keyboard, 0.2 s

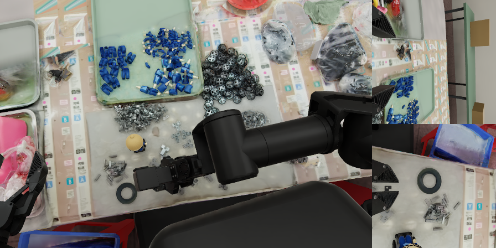R -88 801 27, -49 86 -12, -23 1 97, 15. L -345 584 69, -2 37 93, 100 0 2, 78. Camera 853, 0 97 22, 100 0 0

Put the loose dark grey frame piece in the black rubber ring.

R> a25 f3 s11 q4 x15
